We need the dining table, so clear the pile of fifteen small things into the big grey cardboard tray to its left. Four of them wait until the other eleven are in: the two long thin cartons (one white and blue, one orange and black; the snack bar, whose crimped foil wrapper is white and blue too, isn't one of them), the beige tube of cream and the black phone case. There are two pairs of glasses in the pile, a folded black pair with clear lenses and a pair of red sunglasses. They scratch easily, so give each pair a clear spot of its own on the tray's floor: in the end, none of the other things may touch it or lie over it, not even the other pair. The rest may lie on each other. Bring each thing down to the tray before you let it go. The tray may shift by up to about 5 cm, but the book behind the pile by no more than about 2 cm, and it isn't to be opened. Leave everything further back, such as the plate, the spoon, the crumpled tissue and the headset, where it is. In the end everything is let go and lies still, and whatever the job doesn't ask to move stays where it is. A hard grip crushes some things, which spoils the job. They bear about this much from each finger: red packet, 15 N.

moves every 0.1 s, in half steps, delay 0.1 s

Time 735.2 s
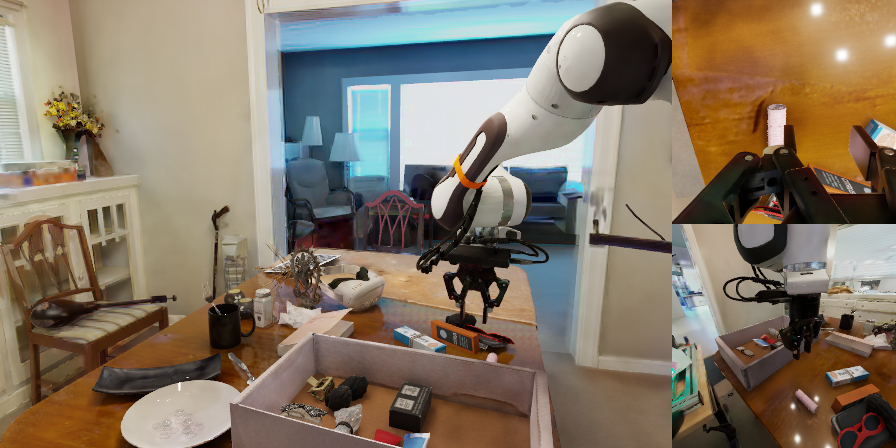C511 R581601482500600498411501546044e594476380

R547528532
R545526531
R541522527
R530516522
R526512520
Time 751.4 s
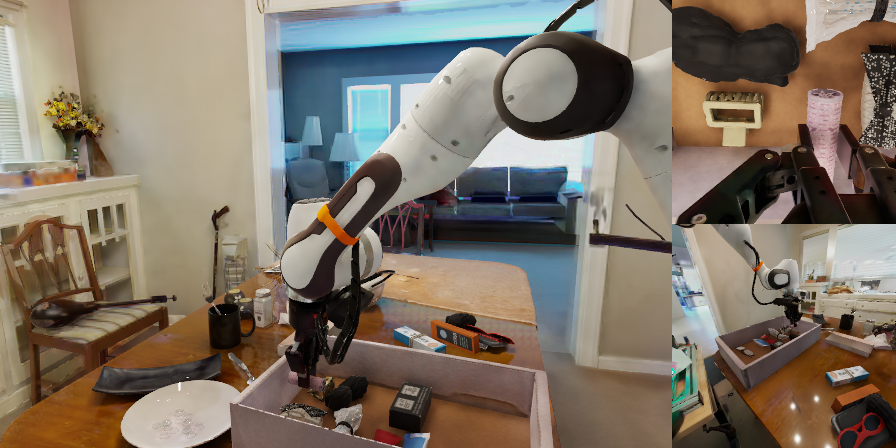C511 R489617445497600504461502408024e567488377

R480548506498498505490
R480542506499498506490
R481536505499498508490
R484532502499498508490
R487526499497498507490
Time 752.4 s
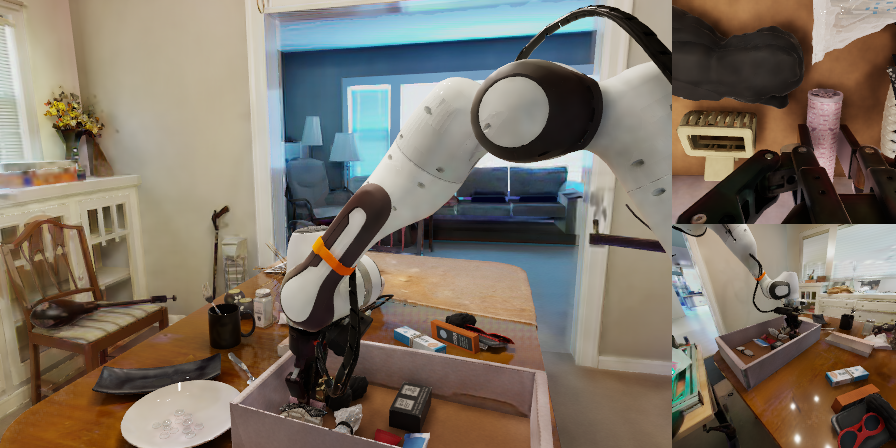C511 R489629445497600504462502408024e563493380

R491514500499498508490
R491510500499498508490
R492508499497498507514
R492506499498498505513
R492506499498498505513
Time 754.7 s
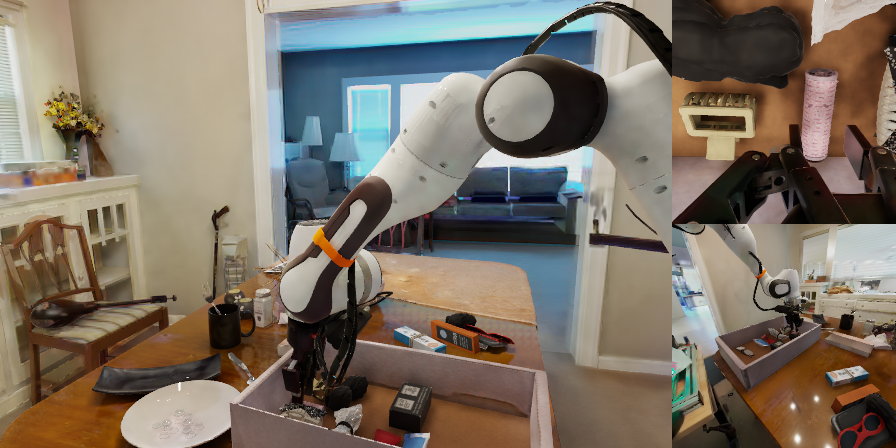C511 R486623446493600503463500407037e565491379

R557334494498506495540
R577348510500512496540
R594392530500526496537
R601434544498536495528
R592466540498536495519
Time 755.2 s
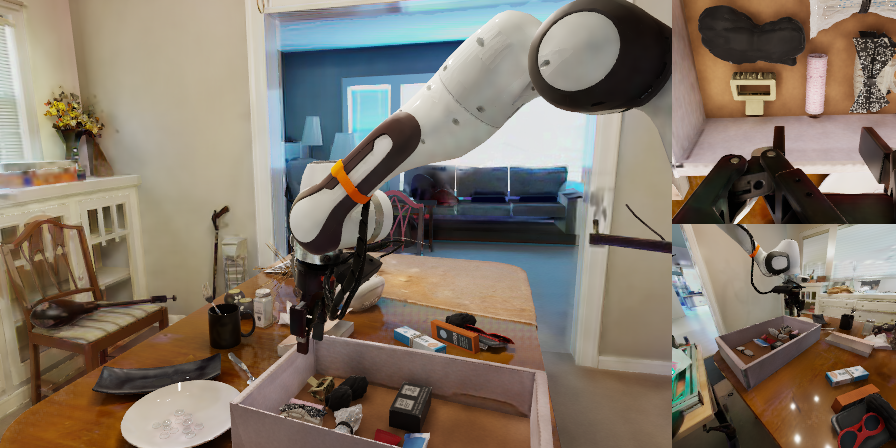C511 R492598449491600504457500410062e575480373

R586484544496538494510
R583490545497538497500
R577488545497538497500
R579488550496540498500
R579486554496542498500
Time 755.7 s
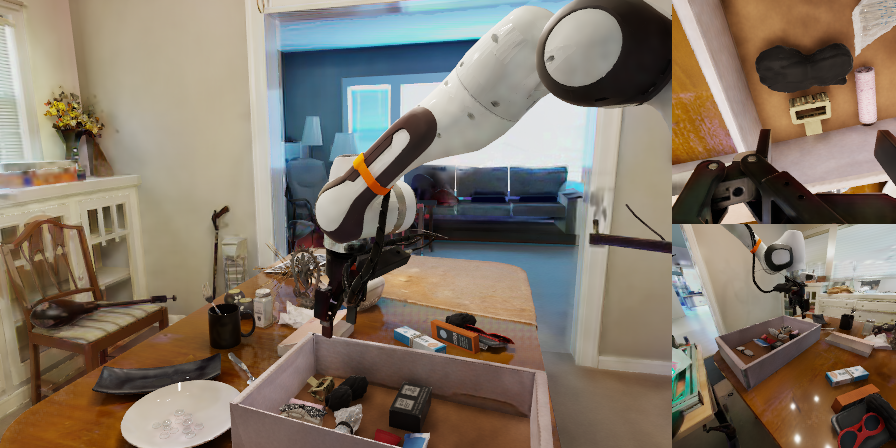C511 R506597460494600505439500421077e579479374

R575486553498540499500
R574488554498540499500
R574488556497542501500
R568490554497540501500
R569492561497540501500
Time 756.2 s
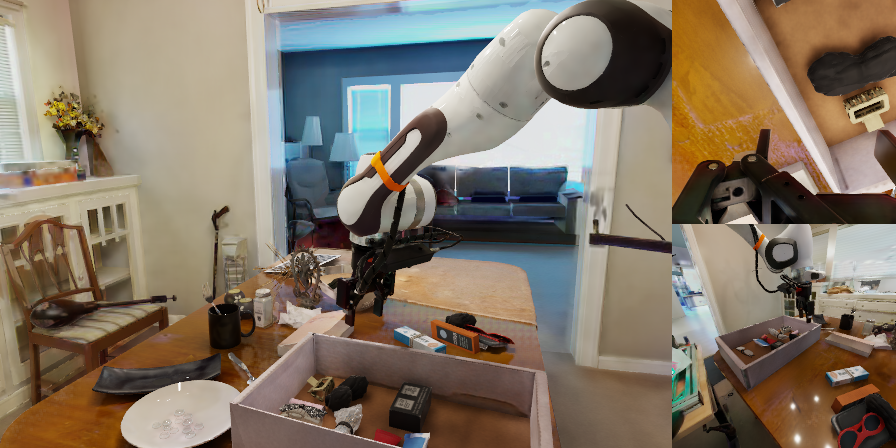C511 R519596471494600506422499437077e582479376

R570492565498542499500
R563494565498540499500
R563494569498540499500
R562494573498542499500
R559494570498540499500
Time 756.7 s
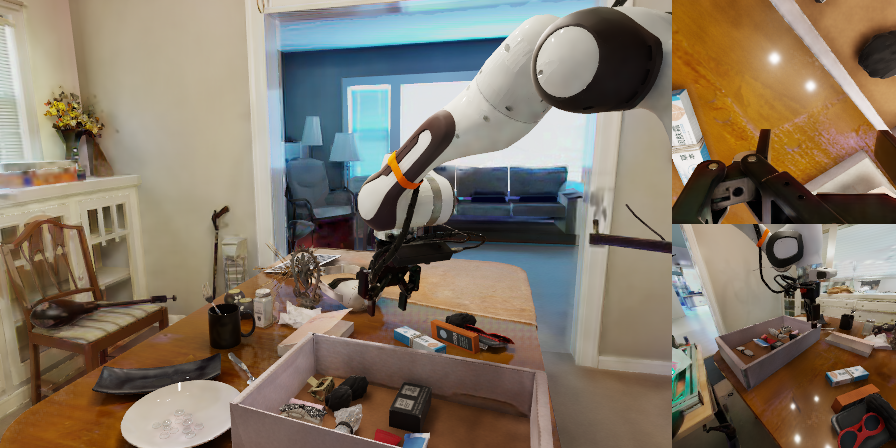C511 R532596481494600508410498457077e583480379

R563494571498540499500
R565494572496542498500
R562492569496540498500
R563492571496540498500
R565492572496542498500
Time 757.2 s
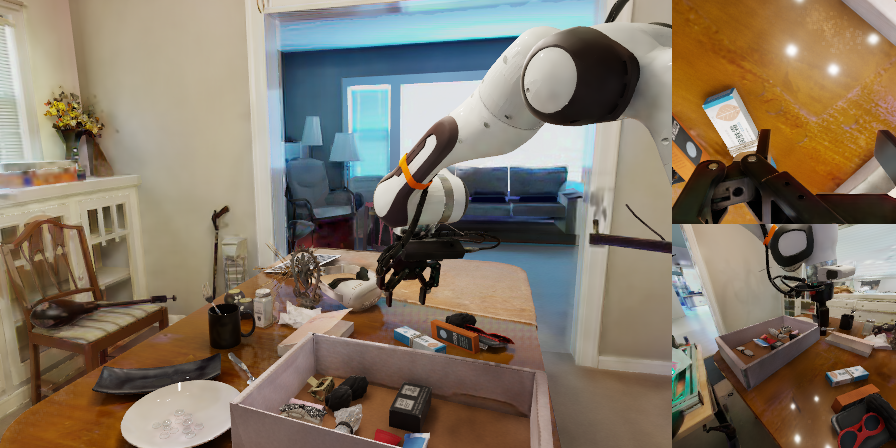C511 R544597493495599510402497479077e584482384

R560492568496540498500
R563494569496540498500
R565496572496542500500
R562498569496540500500
R563500569496540498500
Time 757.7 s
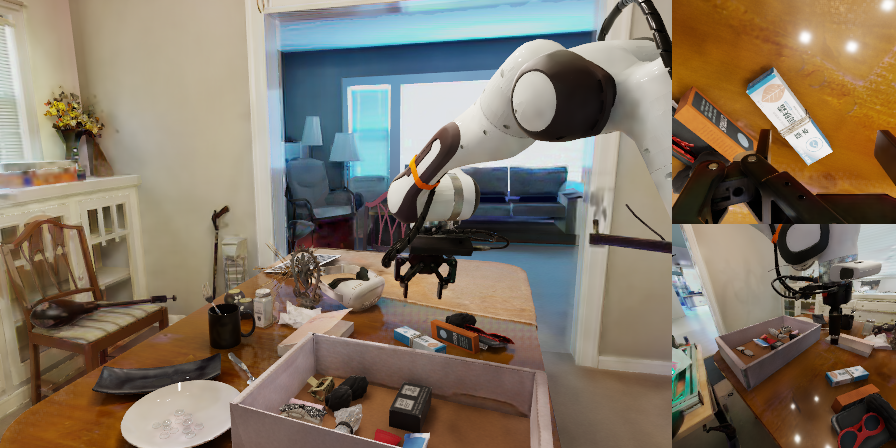C511 R556597505496599511400496502077e584486390

R565502570496540498500
R563504569496540498500
R565506570496540498500
R568508574496540498500
R565508570496540498500
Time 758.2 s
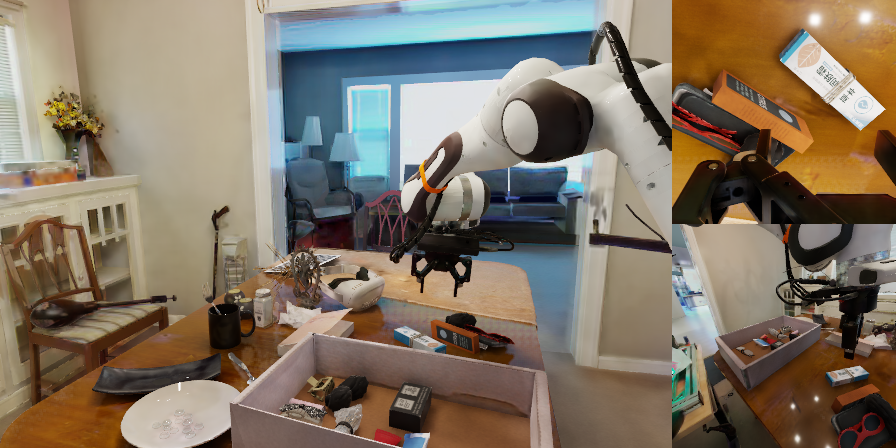C511 R569599517498599512403495525077e585493397

R566510573496540498500
R568510574496542498500
R565510570496540498500
R561510566496536498500
R552508560496532498500
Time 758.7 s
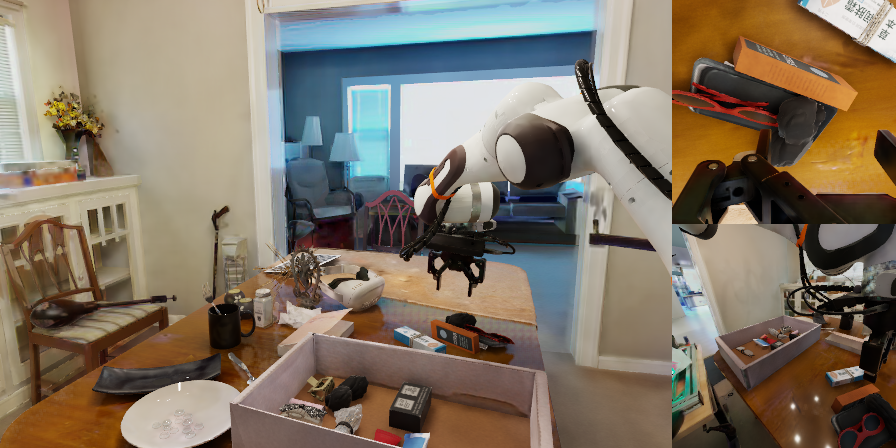C511 R581602528500599512412495547077e586501405

R543504552498528499500
R535500544498524499500
R528498536496520498500
R519494526496516498500
R515492520496514498500
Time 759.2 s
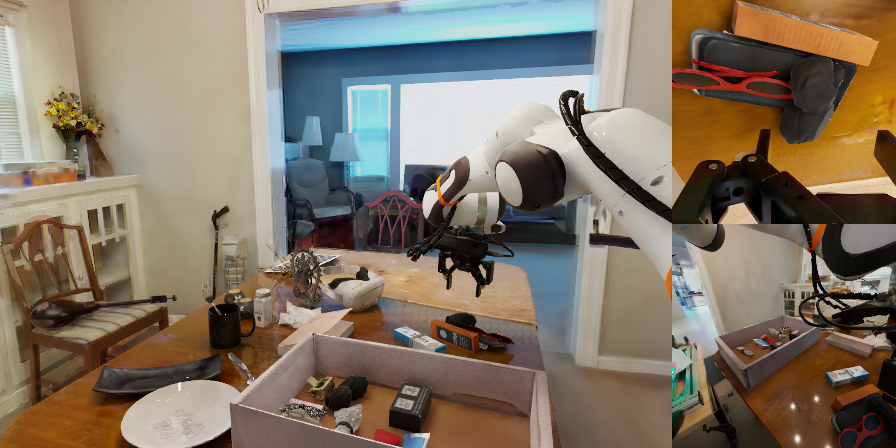C511 R589605536501599512420494559077e589509411

R514492517496512498500
R515492515496512498500
R517492516496512498500
R520492515496512498500
R518492514495512498500
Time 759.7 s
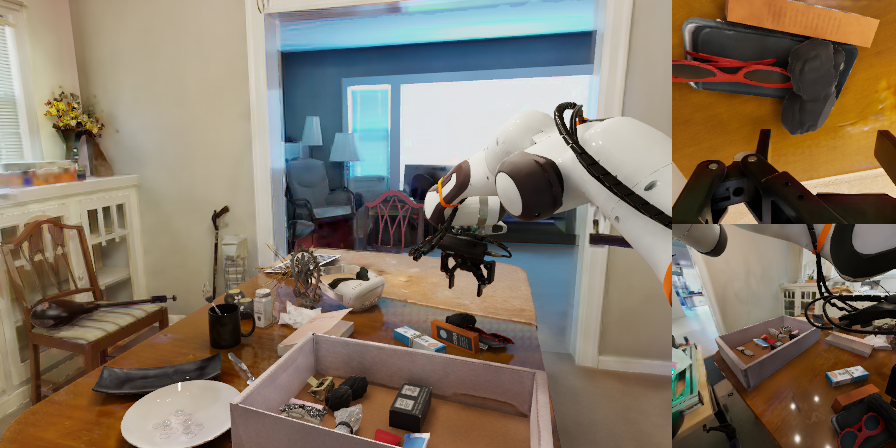C511 R591606539502599513422493563077e590512413

R513492510495510498500
R508490506497506497500
R505490502497506497500
R504488502496504498500
R504488502496504498500
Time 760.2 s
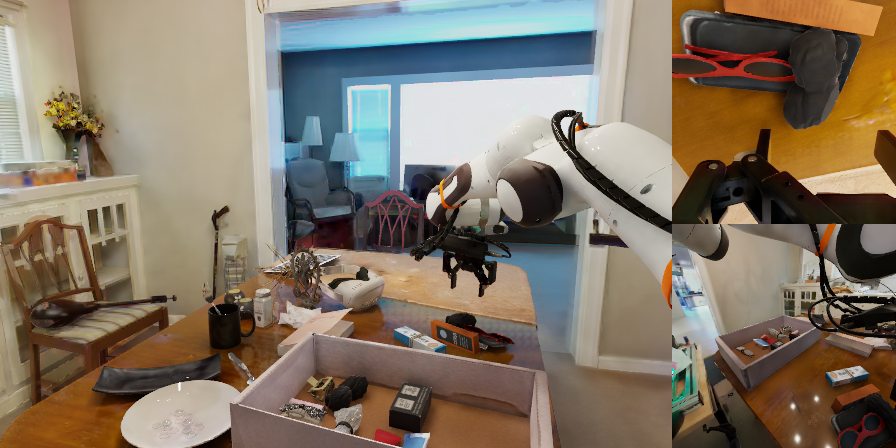C511 R593606540502599512424494565077e591515414

R504488502
R502492501
R503498499
hold
hold
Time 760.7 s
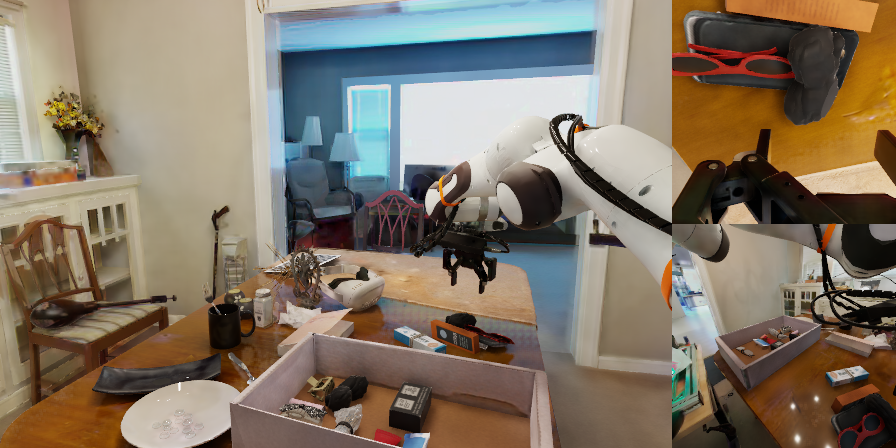C511 R593604540503599511425495566077e591515415

hold
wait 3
R500516509
R501536518
R501564522
R500588524
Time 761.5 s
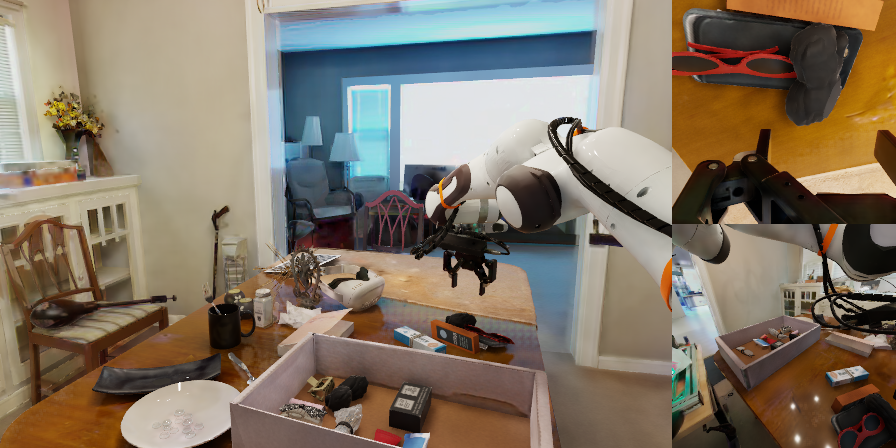C511 R594607541504599510425496566077e591517416

R497576521
R494572524
R493560525
R492542527507500503500
R493540525507500503500
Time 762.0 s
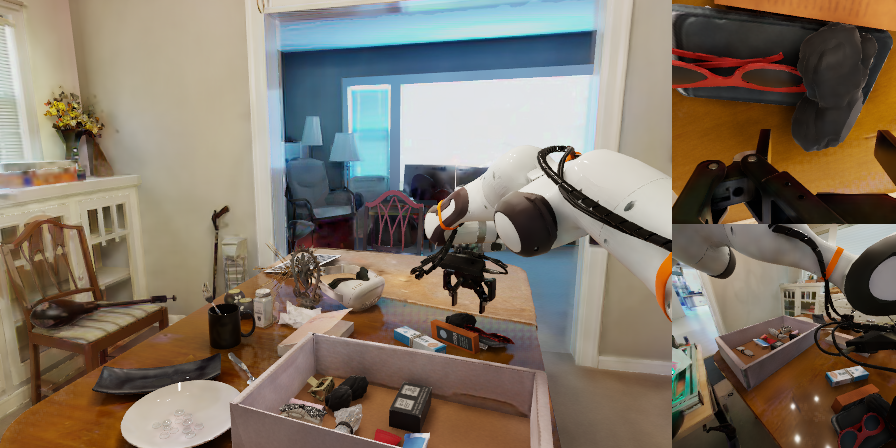C511 R594620542505600508425498566077e592527419

R494536524507500503500
R493536521507500503500
R493526521507500503500
R494524519505500502500
R494520519505500502500
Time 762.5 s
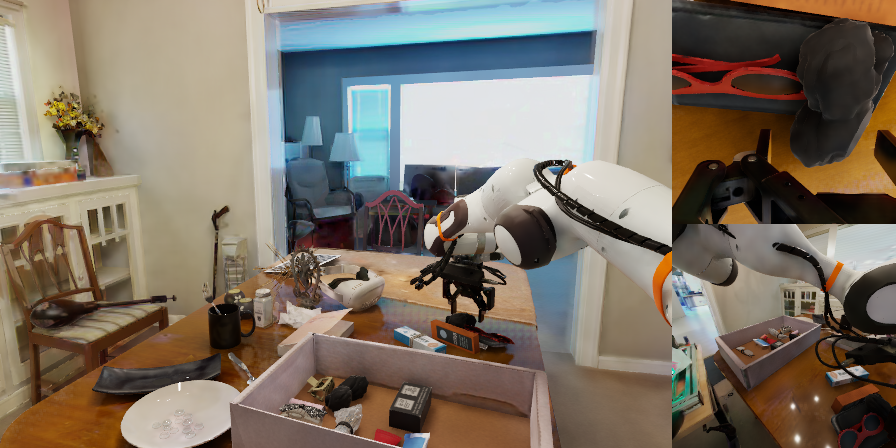C511 R595626543505600508425498566077e593532420

R494520519505500504500
R493516516505500504500
R494516508505500504500
R495514502505500504500
R496510500505500504500
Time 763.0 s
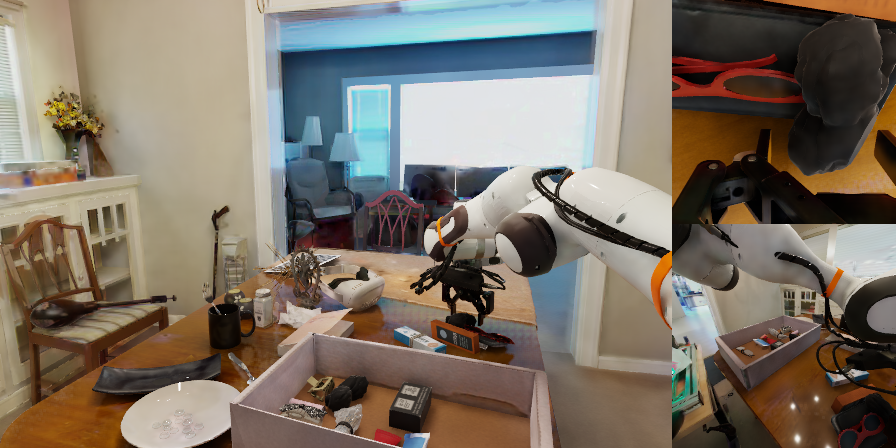C511 R595629544505600508425498566077e593535421

R496508500505500504500
R496506500505500504500
R496504500505500504500
R494504499
R495502498
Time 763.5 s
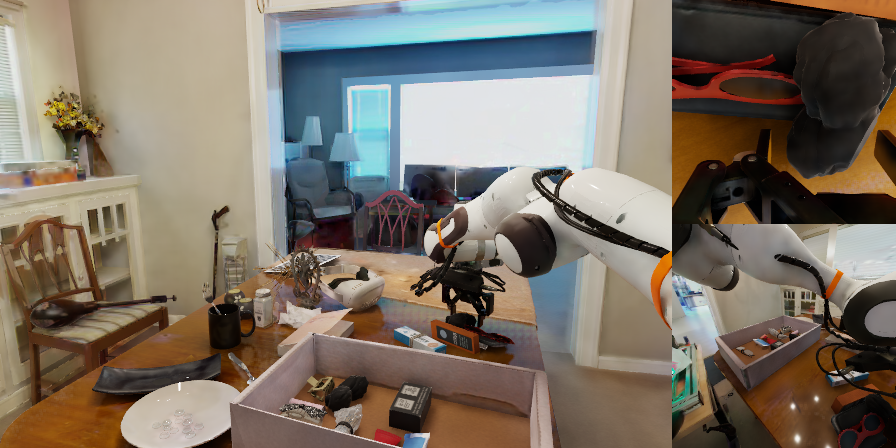C511 R594630544505599510425497566077e593535421

R496498494
R498492495
R500490496
R502492496
R501496498
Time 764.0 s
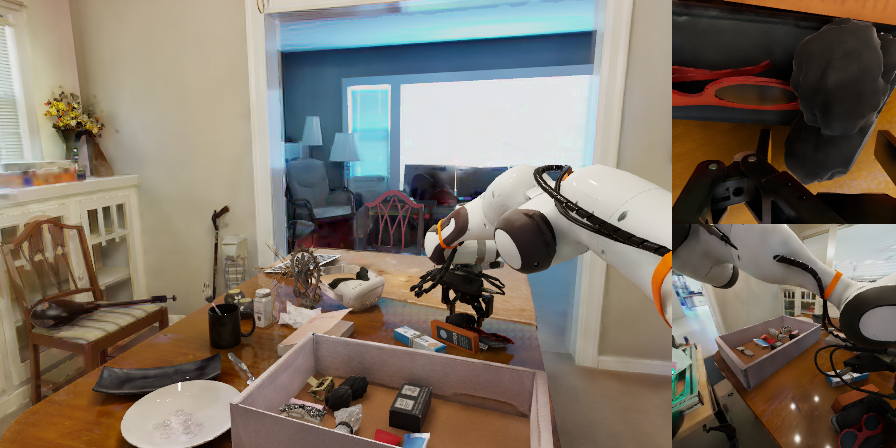C511 R594630544503599511426495567077e593533421

hold
hold
R500504500
hold
hold
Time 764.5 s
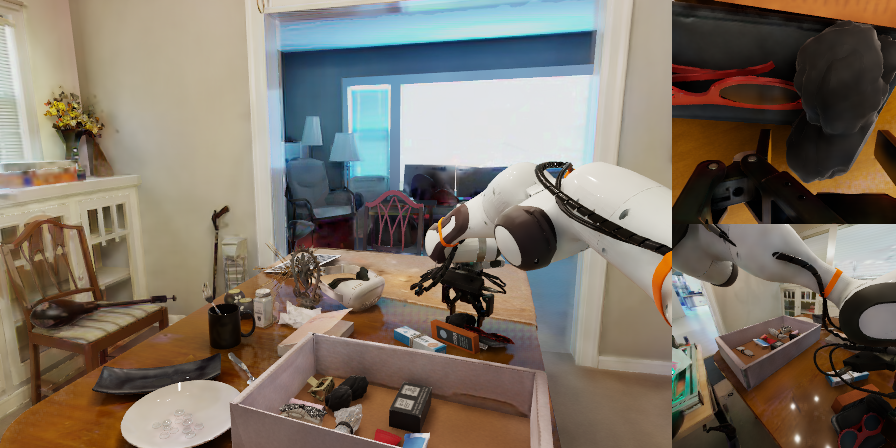C511 R594630544503599510425495566077e593532420

hold
R501502503501500498460
R501502503501500498460
R501502503501500498460
R501502503501500498460
R501502503501500498460
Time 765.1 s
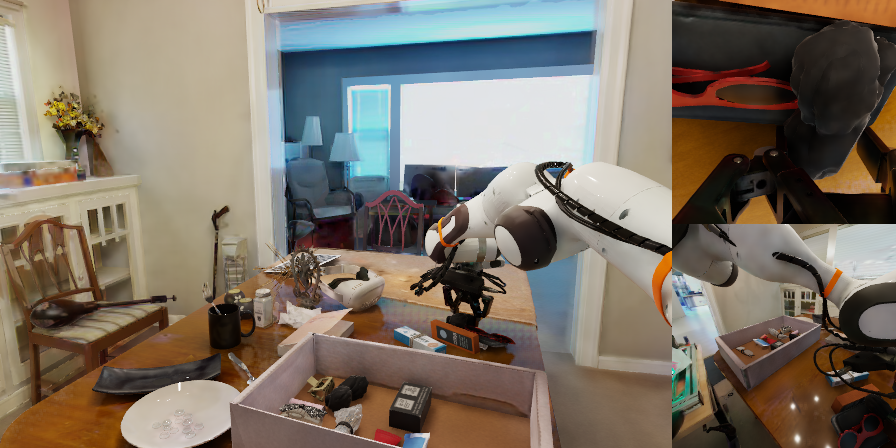C511 R594630544503599511425495566055e593532420

R501502503501500498460
R501502503501500498460
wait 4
R501486503
R498470504
R496450505
R494430504
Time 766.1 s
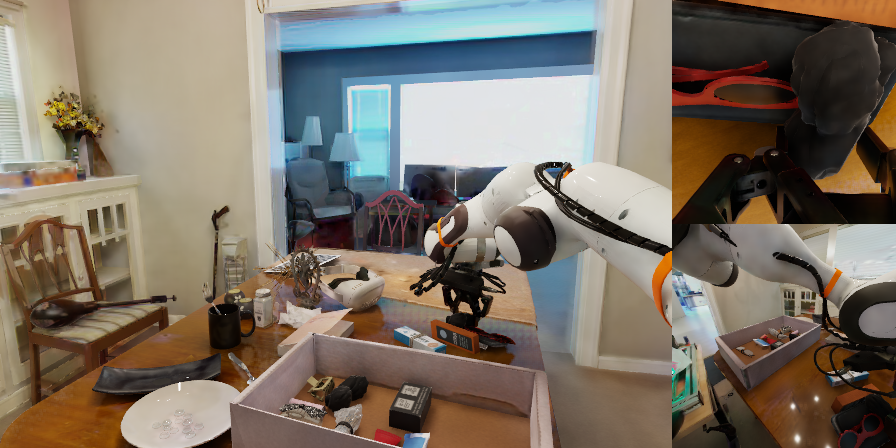C511 R594630544503599511425495566055e593532420

R495398498
R496372489
R490352474493504501490
R484342462493504501490
R460360432493504501490
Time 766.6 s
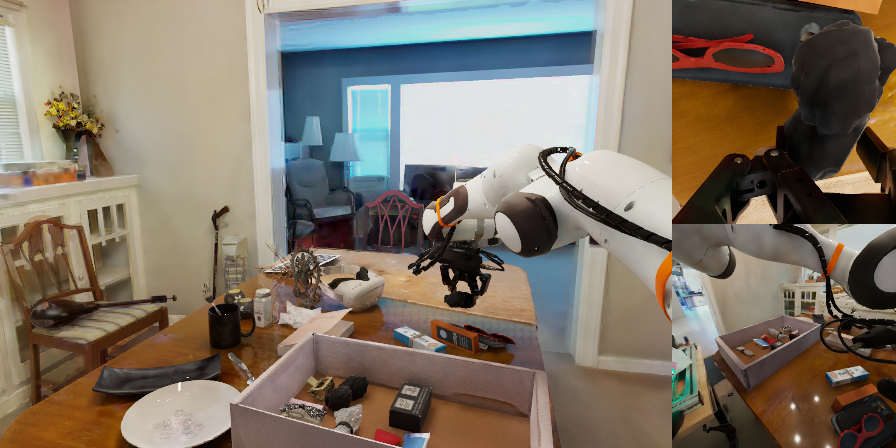C511 R592612547504599514424494565054e592525418

R439384405491502500490
R428426385490502502490
R425458378488502501490
R432476381490502502490
R440484388495502502490
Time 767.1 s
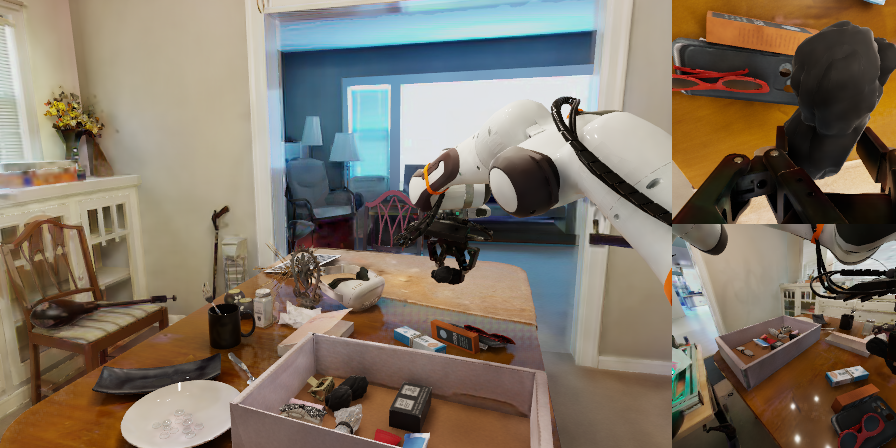C511 R579595537504599513423495564054e586509410

R444484394
R444480394497502503490
R443478396
R440476397497500503490
R441474400
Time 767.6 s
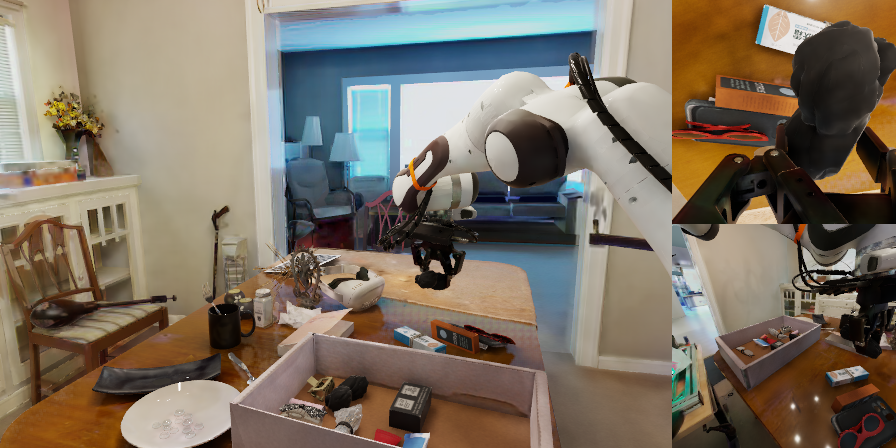C511 R567594522504599511422496563054e580498399

R441474400
R440476402499500502490
R440476402
R443476405
R449476412
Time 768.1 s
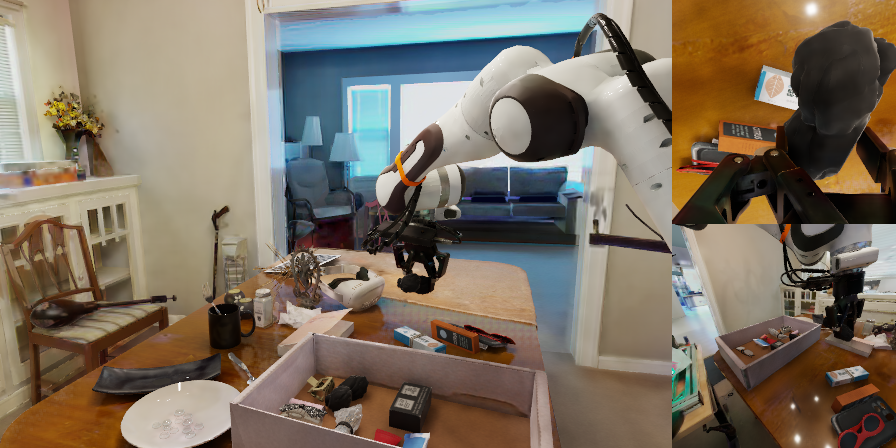C511 R553592508504599511421497561054e578490390

R459478423
R468480434501502503490
R481482448
R486484457
R491484461
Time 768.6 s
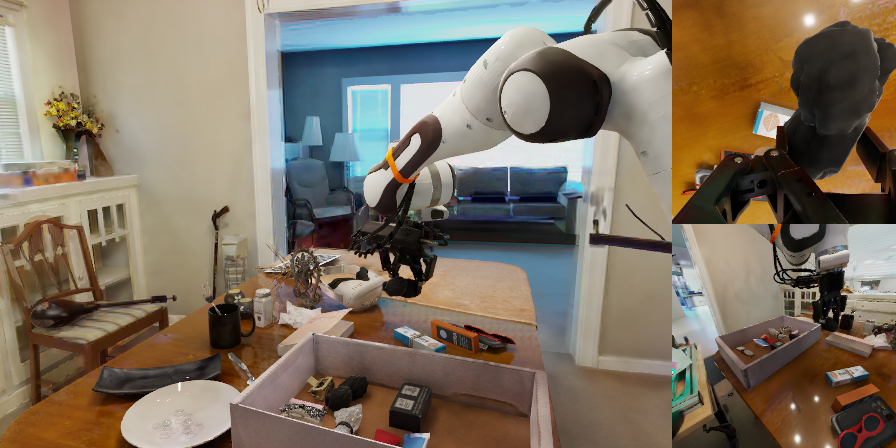C511 R544590498504599511421496561054e577485383

R491484466
R490484467
R491484470499502502490
R491484470
R491484470
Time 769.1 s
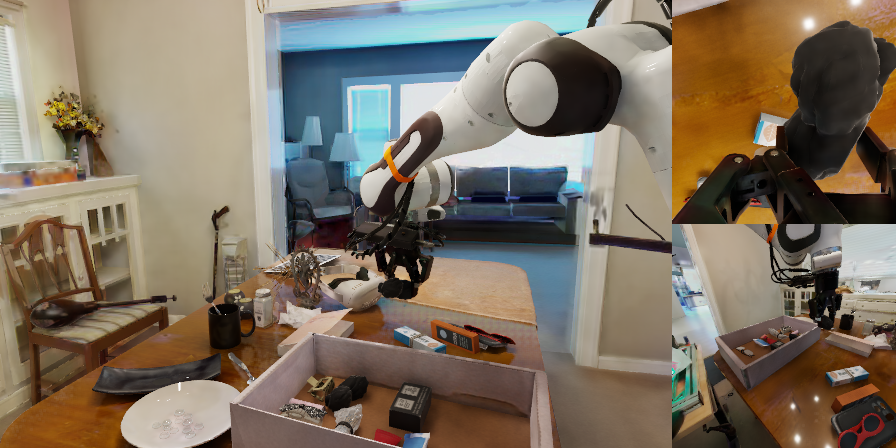C511 R541589495504599511420496560054e578483381

R494486473
R499486478
R502486481
R505486485
R505486485
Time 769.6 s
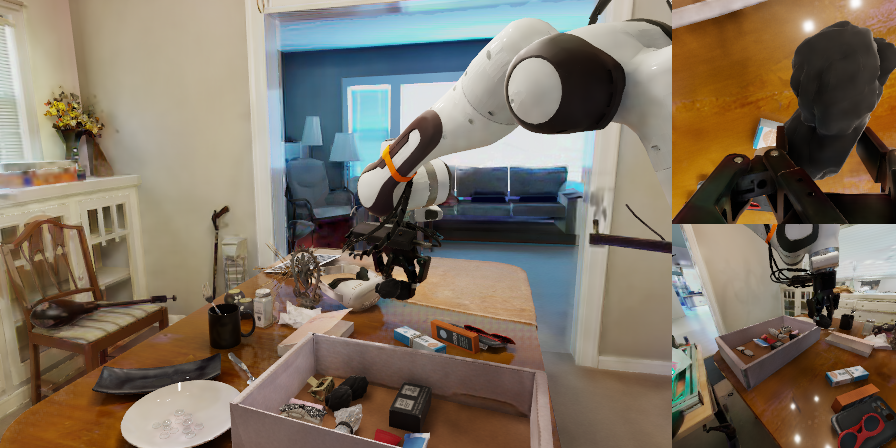C511 R540589493504599511420496560054e578483380

R504488486
R503490488
R501496492
hold
hold
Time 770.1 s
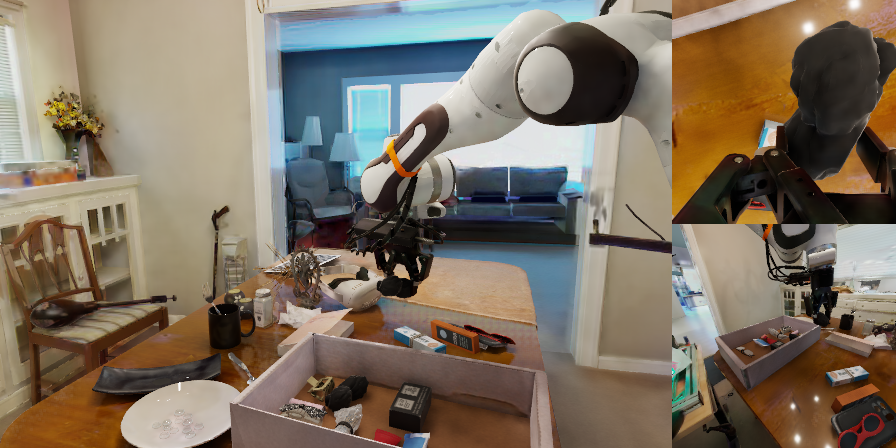C511 R541587491503599511421496561054e579481379

R498504504
R499502506
R499502506
R499502506
R499502506
R498502505
R498502505
R498502505
R498502505
R498502505
R498502505
R498500504
R498498504
R498498504
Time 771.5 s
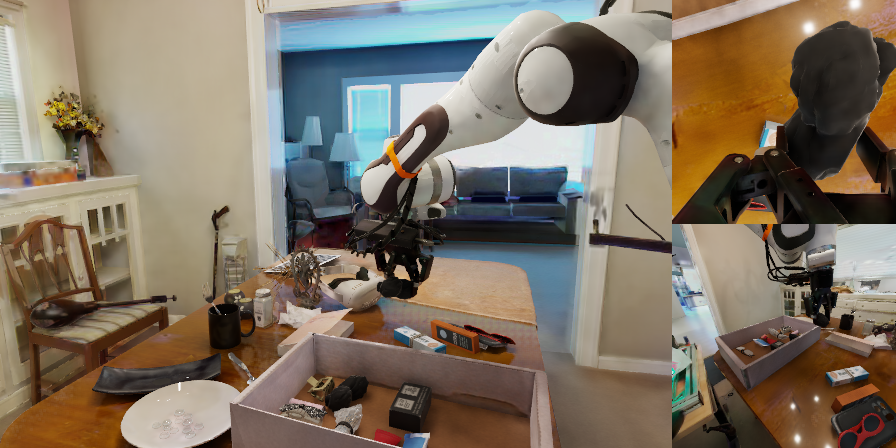C511 R541588491503599511421496561054e579481378

hold
hold
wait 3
R493502477501496498490
R484502458502492496490
R471504431502488495490
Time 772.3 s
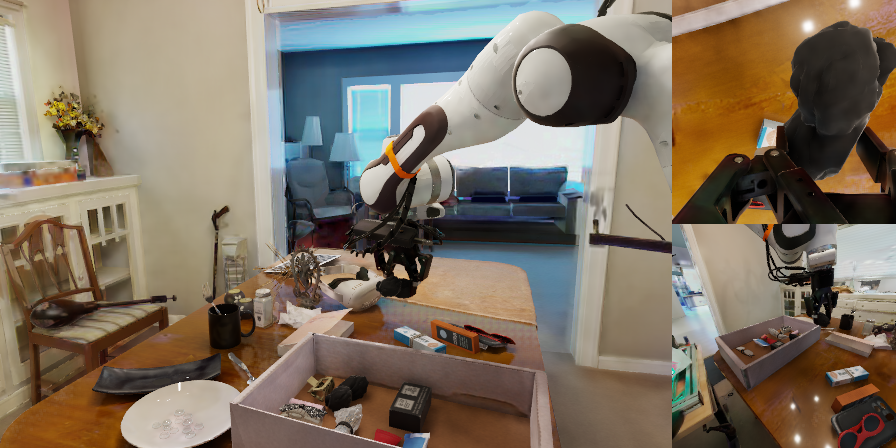C511 R540588491504599512420496560054e579481378

R466506409504486495490
R465504395503486497490
R468502388503484499490
R472498385504484500490
R474498384504484500490
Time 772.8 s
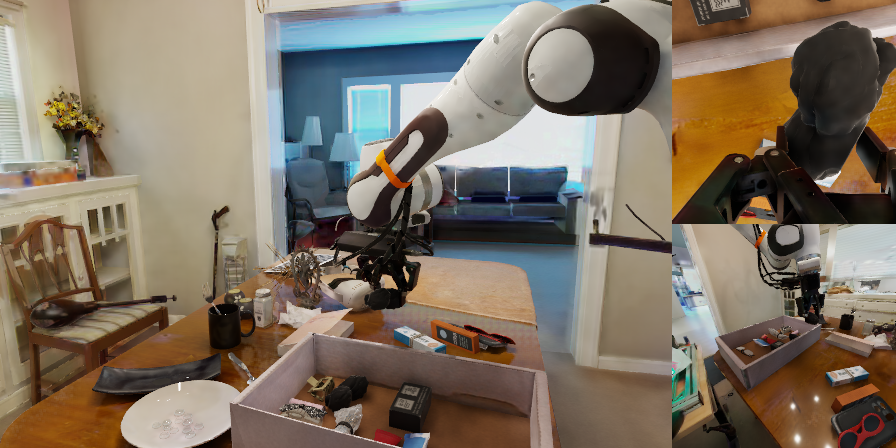C511 R531590478509599515415500552054e579478372

R483496403504488502490
R482498402504488502490
R480498402504486502490
R475500393504484502490
R477500407501488503490
